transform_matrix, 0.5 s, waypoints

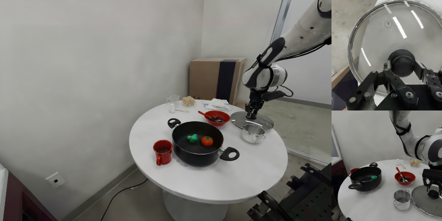R 569 -377 55, -3 -2 -100, 7 100 -2, 46. Camera 137 403 501, 82 -33 -47, -40 -91 -7
matrix: -0.997 0.067 -0.031 0.569 0.067 0.998 -0.017 -0.377 0.030 -0.019 -0.999 0.055; gripper: 0.046

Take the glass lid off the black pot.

matrix: -0.998 0.065 -0.002 0.578 0.065 0.998 0.002 -0.381 0.002 0.002 -1.000 0.048; gripper: 0.005
